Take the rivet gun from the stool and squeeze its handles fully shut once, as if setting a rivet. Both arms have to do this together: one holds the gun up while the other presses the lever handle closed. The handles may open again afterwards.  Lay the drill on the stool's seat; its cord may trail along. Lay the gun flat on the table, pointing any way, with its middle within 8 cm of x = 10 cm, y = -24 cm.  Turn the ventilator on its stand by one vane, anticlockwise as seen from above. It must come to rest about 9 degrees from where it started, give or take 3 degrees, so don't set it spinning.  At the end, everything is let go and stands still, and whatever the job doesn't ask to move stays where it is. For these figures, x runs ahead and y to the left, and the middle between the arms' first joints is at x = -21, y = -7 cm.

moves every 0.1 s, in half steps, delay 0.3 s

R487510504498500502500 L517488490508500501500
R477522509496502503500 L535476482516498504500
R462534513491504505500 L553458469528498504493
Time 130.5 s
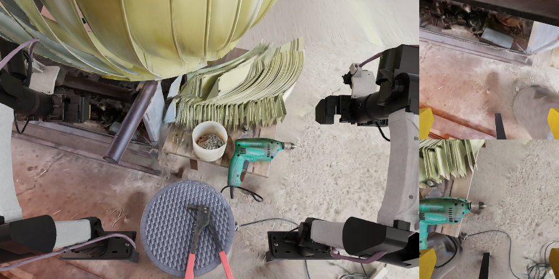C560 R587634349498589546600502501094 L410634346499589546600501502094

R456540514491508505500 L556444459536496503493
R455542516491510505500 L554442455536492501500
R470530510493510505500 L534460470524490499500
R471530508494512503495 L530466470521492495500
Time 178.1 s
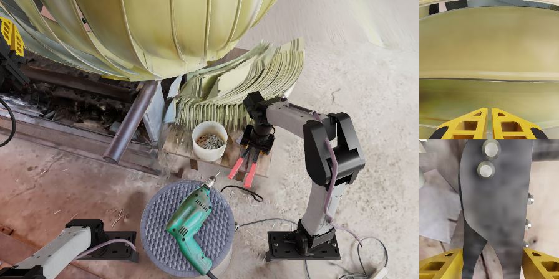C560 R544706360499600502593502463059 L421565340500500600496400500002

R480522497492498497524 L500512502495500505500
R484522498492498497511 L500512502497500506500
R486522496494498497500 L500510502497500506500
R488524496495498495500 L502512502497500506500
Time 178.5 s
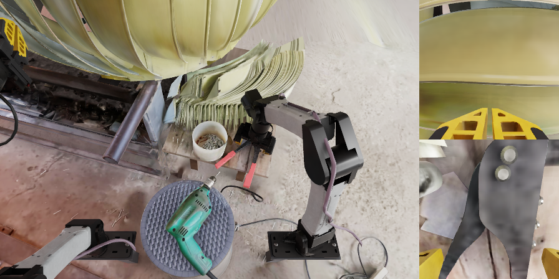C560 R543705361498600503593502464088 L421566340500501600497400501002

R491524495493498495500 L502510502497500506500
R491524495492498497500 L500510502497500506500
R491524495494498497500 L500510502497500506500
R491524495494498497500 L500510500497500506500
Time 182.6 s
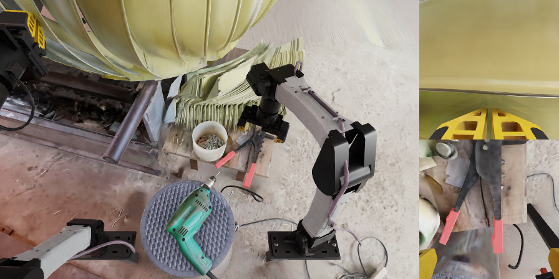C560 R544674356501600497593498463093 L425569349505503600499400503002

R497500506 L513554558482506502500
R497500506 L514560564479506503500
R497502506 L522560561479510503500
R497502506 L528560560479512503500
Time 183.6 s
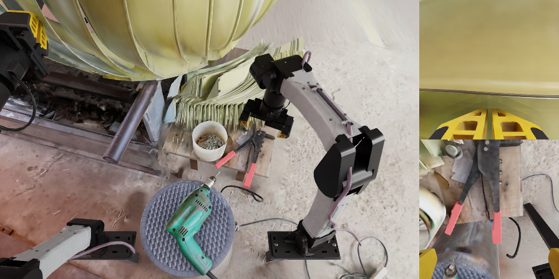C560 R544667356500600500593500463093 L427569348507503600499400503002

R500506502 L567564559479522505500
R500506502 L565564561479520505500
R498506502 L558562562479516505500
R500506502 L552562563481512506500
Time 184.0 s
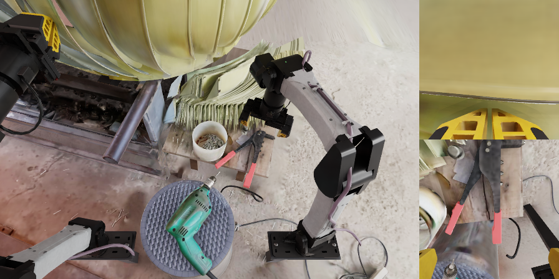C560 R544667357500600500593501464093 L433569347515503599499400503002

R500506502 L542562566481508508500
R500506502 L534562567481504508500
R498506502 L521562567479500507500
R500506500 L515562569479498507500
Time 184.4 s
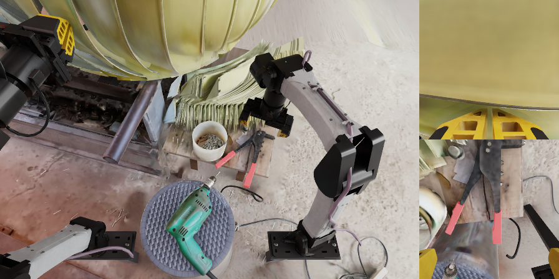C560 R544666357499600501594501465093 L441570347526502597499400503002

R500508500 L513560568481496508500
R500508500 L513560566481496508500
R500508500 L510542548487498506500
R500508500 L506522529494500503500
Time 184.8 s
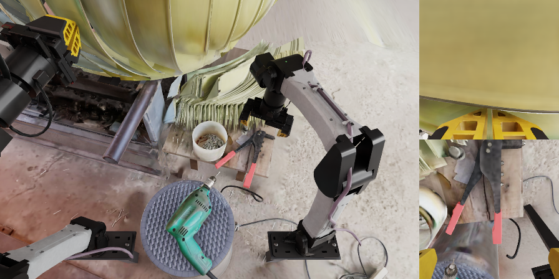C560 R544666357499600501594501465093 L442570347528502596500400503002

R500508500 L509510511496502501500
R500508500 L511500493500506502500
R500508500 L508484471
R500508500 L506474454
R500508500 L502462454
R500508500 L495456459506498499540
R500508500 L493464465504498501540
R500506500 L494468471502498500540
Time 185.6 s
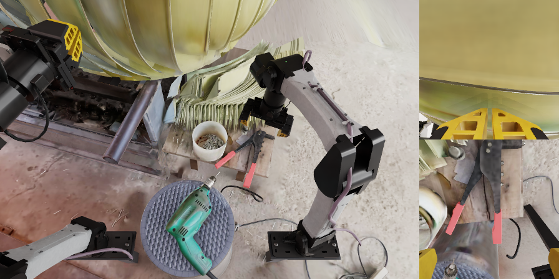C560 R544666357499600501594501465093 L444569343531505595500400505002

R500504500 L495474479502498500540
L500482486500498500540
L499488490500498502520
L499486492500496502506
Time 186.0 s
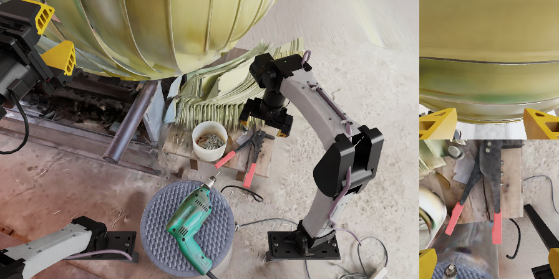C560 R544667357500600500594500465093 L443563336531502595500400503063

L497486492
L497486492
L495490493
L496494497
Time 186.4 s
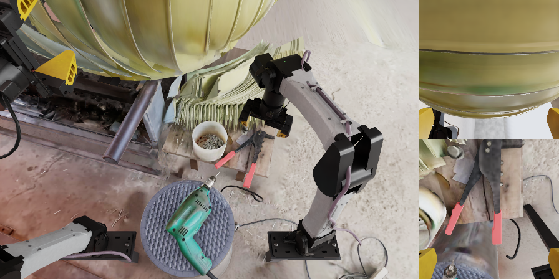C560 R544667357500600500594500465093 L443561333532502595500400502093

hold
hold
hold
hold
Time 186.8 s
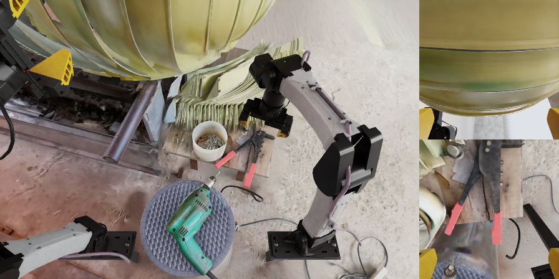C560 R544667357500600500594500465093 L443559332531502595499400502093

hold
hold
hold
hold
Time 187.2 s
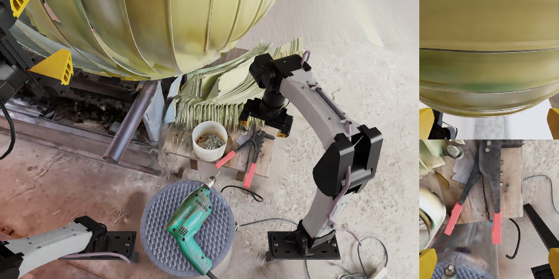C560 R544667357500600500594500465093 L443559332530502595500400502093

hold
hold
hold
hold
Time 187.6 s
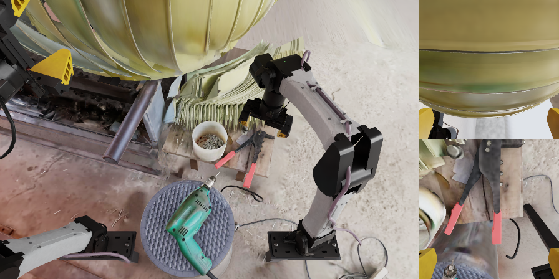C560 R544667357500600500594500465093 L443559332530502595500400502093

hold
hold
hold
hold
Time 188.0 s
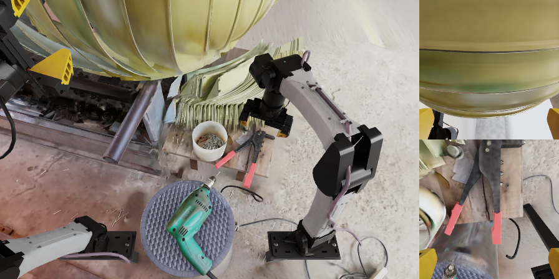C560 R544667357500600500594500465093 L443559332530502595501400502093

hold
hold
hold
hold
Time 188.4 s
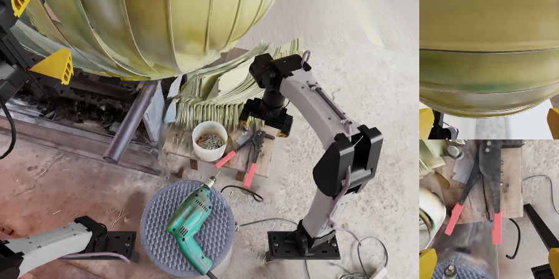C560 R544667357500600500594500465093 L443559332530502595501400502093

done
